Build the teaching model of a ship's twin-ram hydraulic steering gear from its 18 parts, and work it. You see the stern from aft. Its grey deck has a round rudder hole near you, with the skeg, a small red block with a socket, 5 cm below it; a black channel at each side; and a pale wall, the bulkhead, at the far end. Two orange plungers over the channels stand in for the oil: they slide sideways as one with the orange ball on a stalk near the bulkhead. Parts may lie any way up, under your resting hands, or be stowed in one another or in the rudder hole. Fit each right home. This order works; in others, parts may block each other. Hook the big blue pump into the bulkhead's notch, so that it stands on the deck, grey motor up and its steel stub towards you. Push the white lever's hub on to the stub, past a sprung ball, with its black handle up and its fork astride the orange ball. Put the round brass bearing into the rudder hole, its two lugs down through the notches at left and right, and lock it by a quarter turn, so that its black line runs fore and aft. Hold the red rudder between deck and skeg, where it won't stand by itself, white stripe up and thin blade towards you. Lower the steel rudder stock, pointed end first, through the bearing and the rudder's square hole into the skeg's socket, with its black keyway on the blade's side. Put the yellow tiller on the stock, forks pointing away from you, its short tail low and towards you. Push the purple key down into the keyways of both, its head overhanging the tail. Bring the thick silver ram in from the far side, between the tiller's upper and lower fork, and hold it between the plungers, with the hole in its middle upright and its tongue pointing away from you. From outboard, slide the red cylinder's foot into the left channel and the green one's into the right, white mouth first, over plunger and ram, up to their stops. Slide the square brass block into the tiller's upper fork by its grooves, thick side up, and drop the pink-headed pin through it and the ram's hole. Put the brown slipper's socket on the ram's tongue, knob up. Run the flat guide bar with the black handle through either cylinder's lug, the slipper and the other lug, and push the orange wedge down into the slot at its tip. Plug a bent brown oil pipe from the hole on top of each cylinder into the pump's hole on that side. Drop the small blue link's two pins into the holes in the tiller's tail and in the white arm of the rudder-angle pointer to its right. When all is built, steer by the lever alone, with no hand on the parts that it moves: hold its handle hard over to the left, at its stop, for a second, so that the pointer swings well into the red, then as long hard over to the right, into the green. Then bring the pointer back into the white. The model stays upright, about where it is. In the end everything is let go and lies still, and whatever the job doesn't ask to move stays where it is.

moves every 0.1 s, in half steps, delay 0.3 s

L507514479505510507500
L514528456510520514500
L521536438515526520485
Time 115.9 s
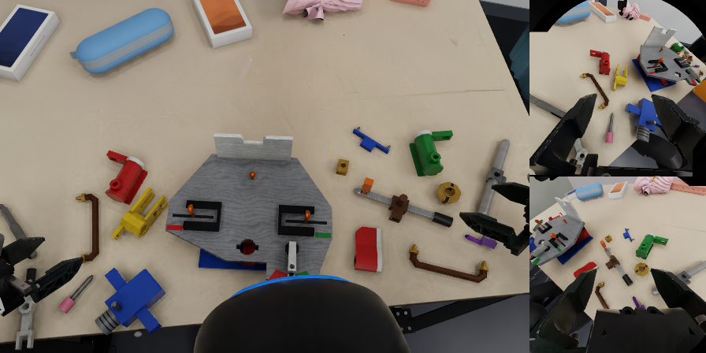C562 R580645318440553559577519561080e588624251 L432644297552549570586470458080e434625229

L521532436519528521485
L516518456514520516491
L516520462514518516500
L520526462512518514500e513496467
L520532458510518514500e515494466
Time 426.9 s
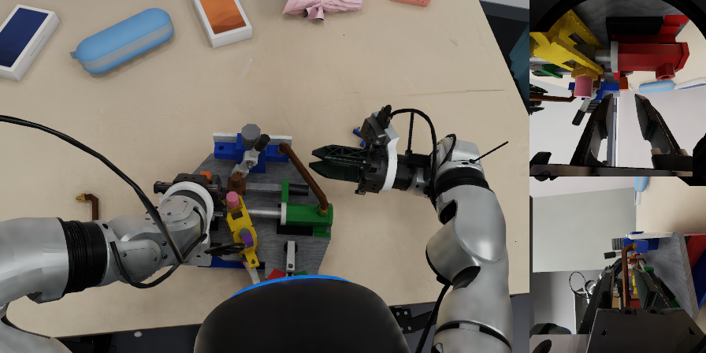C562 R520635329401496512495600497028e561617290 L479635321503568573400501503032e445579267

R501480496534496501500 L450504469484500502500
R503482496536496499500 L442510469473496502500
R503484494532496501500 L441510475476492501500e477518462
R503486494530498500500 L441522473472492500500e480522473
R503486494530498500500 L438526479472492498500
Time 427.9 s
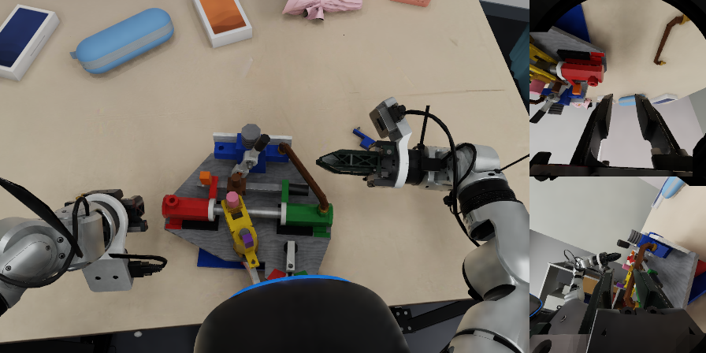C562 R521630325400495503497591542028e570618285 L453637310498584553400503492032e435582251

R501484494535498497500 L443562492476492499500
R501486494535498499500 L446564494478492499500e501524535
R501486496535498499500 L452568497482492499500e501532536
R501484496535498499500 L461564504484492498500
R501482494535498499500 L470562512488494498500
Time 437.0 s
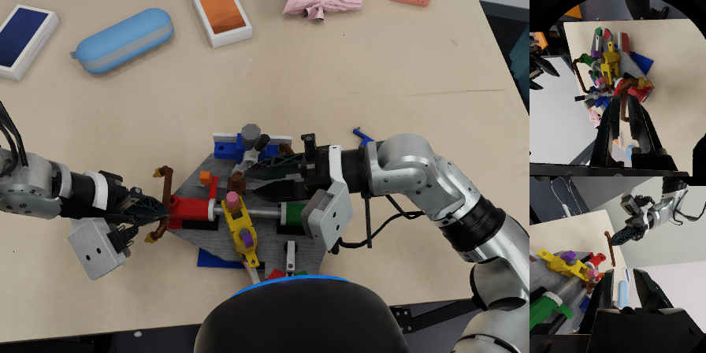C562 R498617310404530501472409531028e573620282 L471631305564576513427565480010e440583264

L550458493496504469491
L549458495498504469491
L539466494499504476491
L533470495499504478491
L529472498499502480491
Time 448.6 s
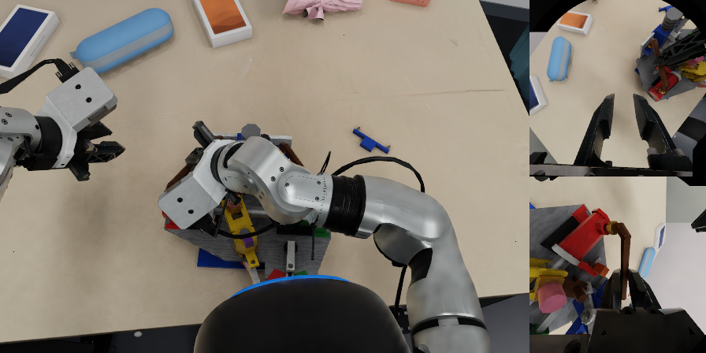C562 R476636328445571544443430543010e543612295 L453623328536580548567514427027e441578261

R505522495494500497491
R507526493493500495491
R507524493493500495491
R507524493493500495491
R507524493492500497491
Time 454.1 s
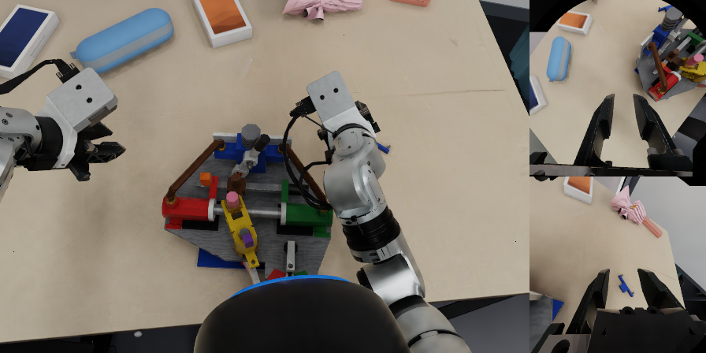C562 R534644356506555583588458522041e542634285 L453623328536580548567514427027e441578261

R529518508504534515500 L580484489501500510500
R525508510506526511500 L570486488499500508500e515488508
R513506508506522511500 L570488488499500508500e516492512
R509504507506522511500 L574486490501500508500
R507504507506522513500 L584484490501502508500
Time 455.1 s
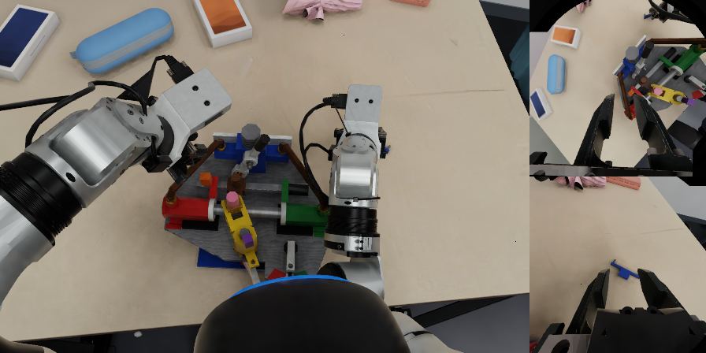C562 R545658356529563572596483476041e530634283 L482619325524584548562524426027e451571266

R503492508507512505500 L547508509
R501490508507510505500 L539500510
R499486510508508503500 L529502508
R496482512508506501500 L523504507
R494480511508502499500 L516502504e501522518
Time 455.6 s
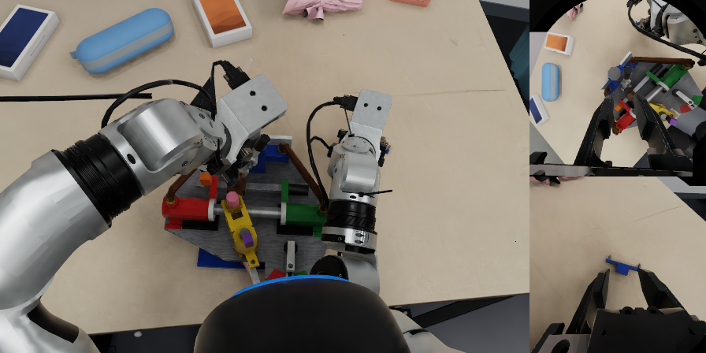C562 R548662356534567566592491461041e528632283 L494622326523585547561525425027e458573273

R499484510508506503500 L510498503e496524516
R501486510507510505500 L502492502
R505488511507514507500 L499484506506500503500
R507490509507516507500 L497492504
R507486509507512505500 L495494503e495514507
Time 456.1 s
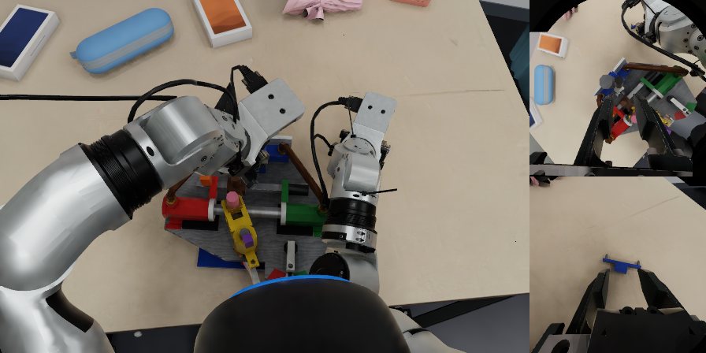C562 R548664355536568564589495455041e528631284 L499624326523586546562523425027e460577277

R503482510506506501500 L498494502e493514507
R500476514507500497500 L500494502
R498474514509498495500 L500494502
R498474514509498495500
R498474514509498495500
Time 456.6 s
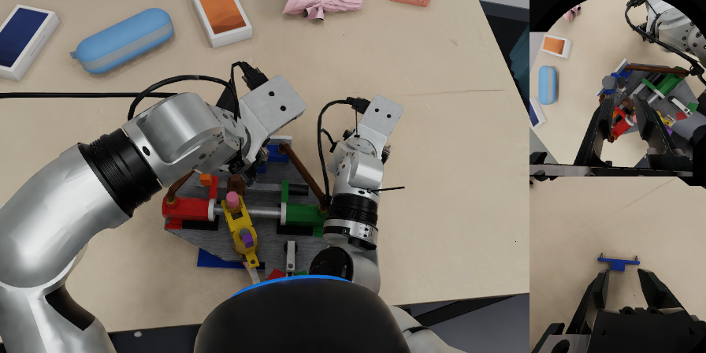C562 R550666355538571559585500447041e528630285 L499623326523585547562525426027e460578277

R499480510507498495500
R499484508505498497500
R499490506
hold
hold
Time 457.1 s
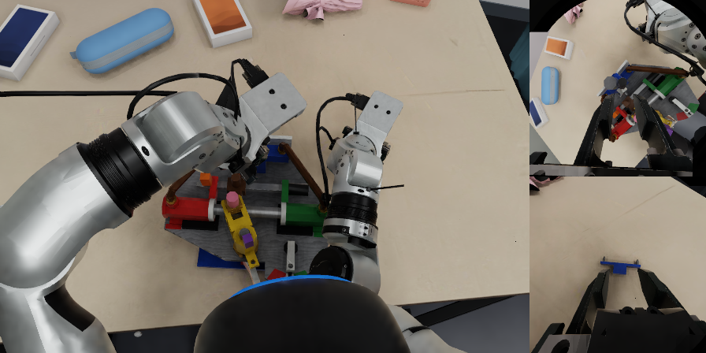C562 R549664356539568562585500447041e528630285 L498622327522585548562526426027e460578277

hold
hold
Re524516499
Re551528499
R494502499e573530500
R480504499e576518503
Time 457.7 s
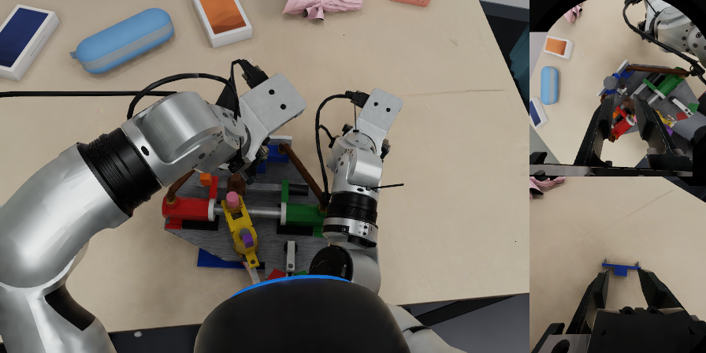C562 R550663357540568562585500447041e530630285 L498622327522585548562526426027e460578277

R484508496e582506506
R502518488494502499500e533508499
R515528480488506496500e537504497
R531524478489510492500e501508494
R546506488495510491500e544500502
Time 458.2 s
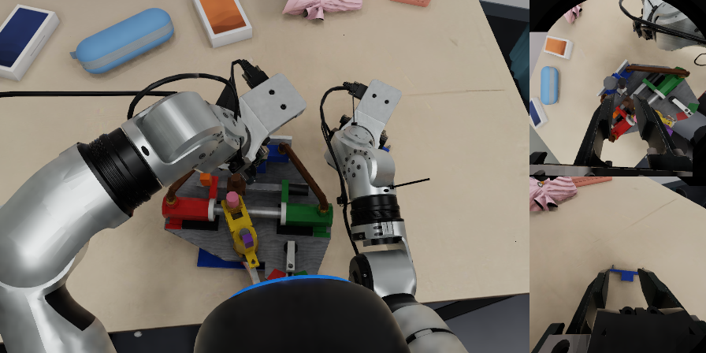C562 R546660359534566567587505451041e541633286 L498622327522585548562526426027e460578277

R514510488495504495500e497506495
R516500498e530496504
R491508495e484502498
R506498501e524494503
R490504497e482504497
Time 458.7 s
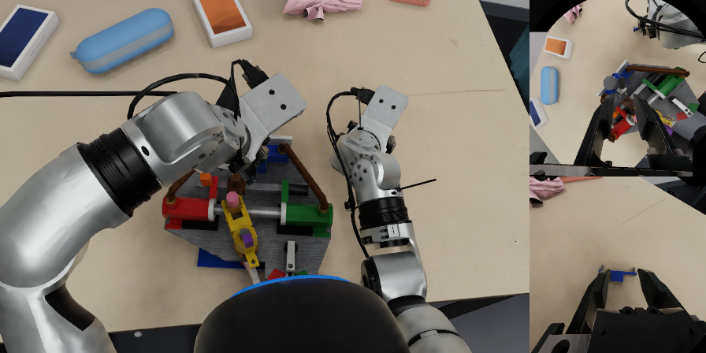C562 R548663357539567563585499448041e544634286 L498622327522585548562526426027e460578277

R508498501e522496503
R495508495e480504497
R512498502e522496503
R493508495e478504497
R510498501e520496503
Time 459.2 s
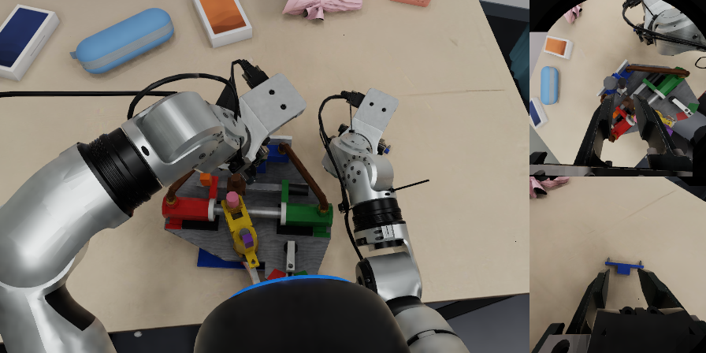C562 R551662357541566563584499446041e543634286 L498622327522585548562526426027e460578277

R492506497e478504497
R510496501e522496503
R491508495e478504497
R508498501e522496503
R493508495e480504495
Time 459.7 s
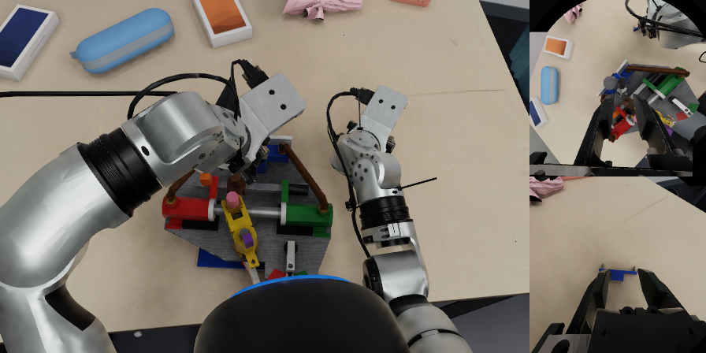C562 R548663357538568563586500448041e544633286 L498622327522585548562526426027e460578277

R512500500e522496503
R493508495e479504495
R510498501e520496503
R493508495e478504497
R510498501e522496503
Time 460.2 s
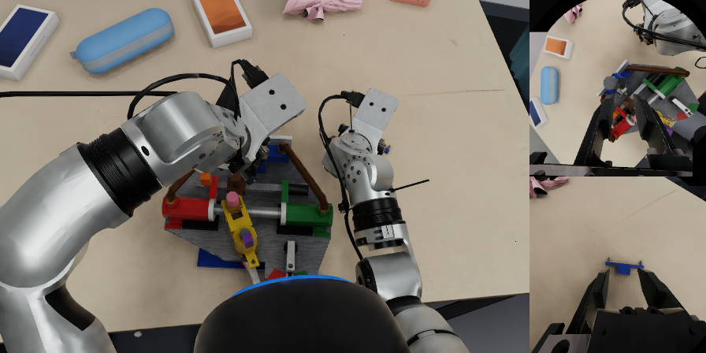C562 R551662357541566563584499446041e543634286 L498622327522585548562526426027e460578277

R495506495e480504497
R510498501e522496503
R491506495e478504497
R510498501e522496503
R492506497e478504497
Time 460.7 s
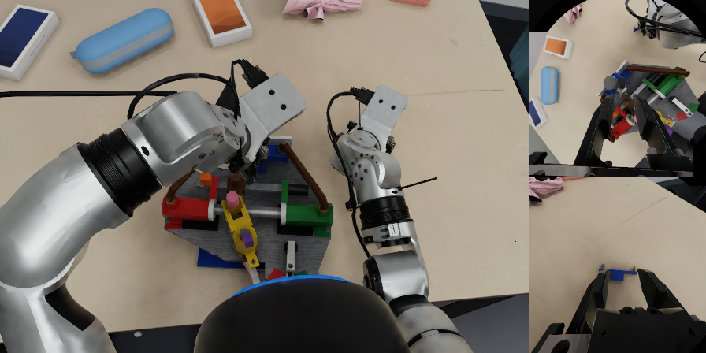C562 R547663357538568563586500449041e544633286 L498622327522585548562526426027e460578277

R512498502e522496503
R493506495e479504495
R508498501e522496503
R493508495e480504495
R510500499e522496503
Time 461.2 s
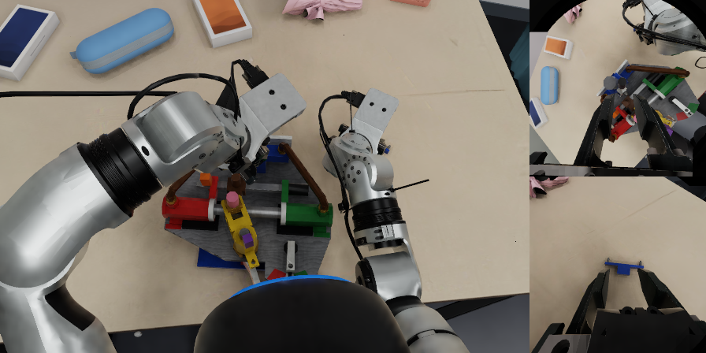C562 R551662357541566563584499446041e543634286 L498622327522585548562526426027e460578277

R491508495e479504495
R510498501e520496503
R495506495e478504497
R510498501e520496503
R493506495e480504497
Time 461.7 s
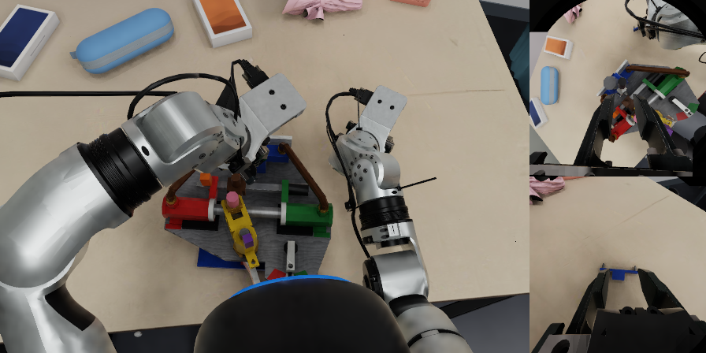C562 R549663357539567563585500447041e544633286 L498622327522585548562526426027e460578277

R510498501e522496503
R493506495e480504497
R510498501e520496503
R493508495e478504497
R510498501e522496503
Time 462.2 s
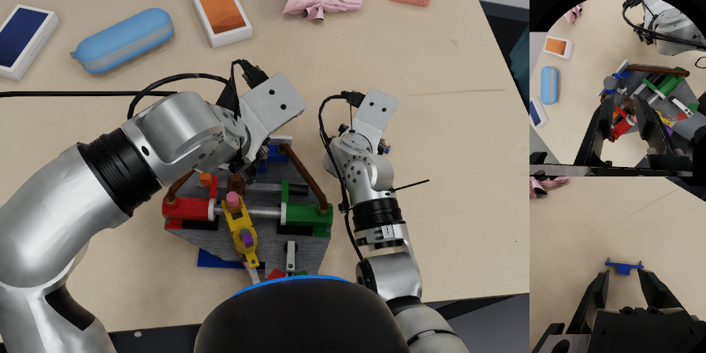C562 R549663357539567563585499447041e543634286 L498622327522585548562526426027e460578277

R492506497e480504497
R508498501e520496503
R493508495e479504495
R510496501e522496503
R495506495e480504495
